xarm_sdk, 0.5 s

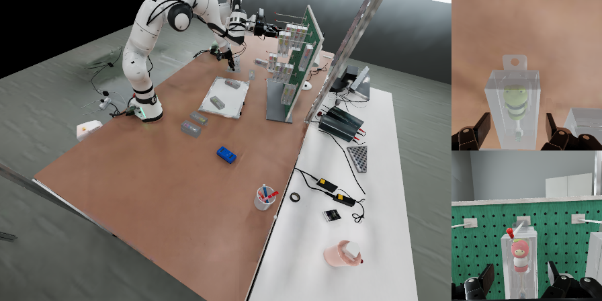R 580 151 443, 94 34 -1, 34 -94 0, 72. L 214 304 25, 42 20 -88, -43 90 0, 72. Camera 851 -1152 876, -24 55 -80, 88 47 6
right.set_servo_cartesian([580.1, 151.3, 442.7, 162.7, -89.5, 37.2])
right.set_gripper_position(686)
left.set_servo_cartesian([213.7, 303.8, 25.3, 179.9, 28.1, -154.6])
left.set_gripper_position(681)

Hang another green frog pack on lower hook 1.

right.set_servo_cartesian([582.4, 154.0, 444.5, 161.8, -89.7, 38.1])
right.set_gripper_position(683)
left.set_servo_cartesian([213.0, 303.3, 21.5, 179.6, 27.6, -154.6])
left.set_gripper_position(134)
